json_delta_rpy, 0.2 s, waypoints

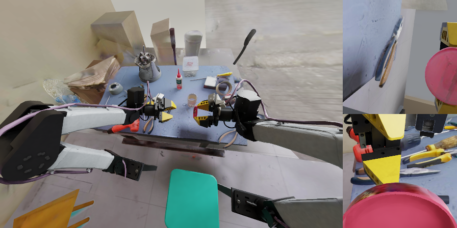R 302 -19 152, 2 99 -17, 100 -3 -8, 61. L 295 105 130, 24 -92 -31, 16 -27 95, 79. Camera 60 -2 568, 45 21 -87, 23 -97 -12

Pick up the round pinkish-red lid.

{"right": {"position": {"x": -2.0, "y": 13.3, "z": 27.5}, "rotation": {"roll": 7.8, "pitch": -4.9, "yaw": 0.5}, "grip": 0.60}, "left": {"position": {"x": -1.8, "y": -14.9, "z": 36.7}, "rotation": {"roll": -12.1, "pitch": -6.8, "yaw": -7.8}, "grip": 0.85}}
